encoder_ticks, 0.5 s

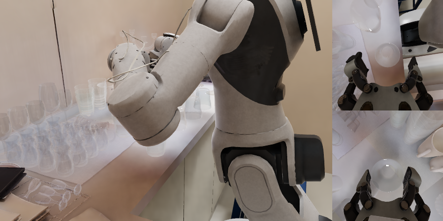R joints -53 -46 67 -88 -34 -35 61, 517 -239 111, 42 52 -75, 78 -63 0, 93. L joints 60 -34 -48 -131 28 -43 -68, 235 108 124, -8 -49 -87, -99 15 0, 114. Camera -185 946 509, 39 -85 -35, -91 -41 -1
1442,1524,2814,1046,1657,1652,2747,93,2735,1667,1502,558,2370,1559,1269,114

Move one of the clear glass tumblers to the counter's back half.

1431,1516,2810,1063,1632,1641,2720,63,2762,1656,1511,573,2421,1551,1296,114
